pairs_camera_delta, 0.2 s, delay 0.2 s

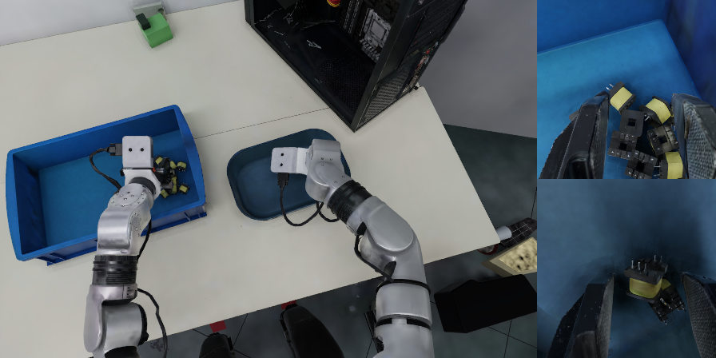R 98 -21 803, 2 10 99, 9 -99 10, 34. L -227 -36 752, -1 -50 87, 100 -1 1, 33. Camera 761, 0 -37 -93

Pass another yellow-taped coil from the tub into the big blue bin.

R: position x=+0 y=+0 z=+0 rotation rx=+0.2 ry=+0.6 rz=-0.5 grip=-34 | L: position x=+0 y=+0 z=+0 grip=+1
